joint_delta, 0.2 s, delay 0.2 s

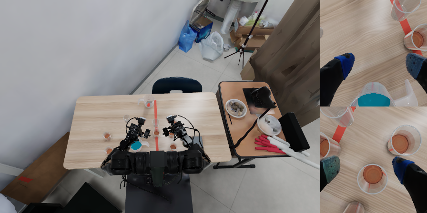R joints 14 27 -34 87 30 -2 -48, 329 -98 101, 51 26 -82, 44 -90 -1, 70. L joints -9 -30 33 99 -28 9 54, 311 96 122, 53 -23 -82, -41 -91 -1, 70. Camera -171 5 1276, 50 -3 -87, -3 -100 2

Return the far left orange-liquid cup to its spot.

R584505520375527580526499 L473616574419570551486501
